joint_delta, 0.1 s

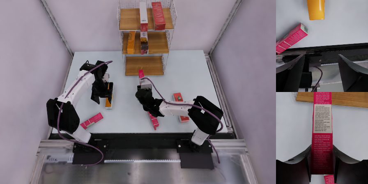R joints 57 97 50 16 45 22, 323 -13 116, 93 13 -36, 14 -99 1, 33. L joints -16 91 80 -78 4 -15, 231 218 154, 0 -8 -100, -1 -100 8, 67. Camera -173 9 947, 50 1 -86, 0 -100 -2

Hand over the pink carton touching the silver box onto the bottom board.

R449577546524509502467 L526422368536481807501
